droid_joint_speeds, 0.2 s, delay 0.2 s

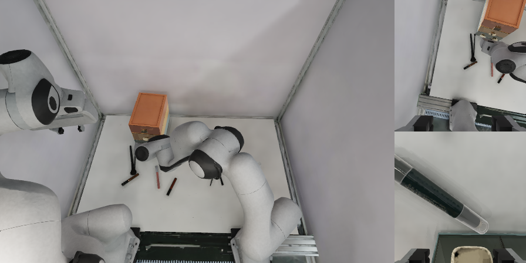R joints 40 47 9 -99 -75 146 -20, 484 182 47, 57 -7 -82, 10 99 -1, 54. L joints 17 -50 -1 -127 -1 77 50, 249 367 574, 0 0 -100, 18 -98 0, 51. Camera -165 -30 1181, 56 -2 -83, 0 -100 2

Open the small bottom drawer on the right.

[0.00, 0.01, 0.01, 0.02, 0.00, -0.01, -0.01, 0.28, 0.00, 0.00, 0.00, 0.00, 0.00, 0.00, 0.00, 0.34]
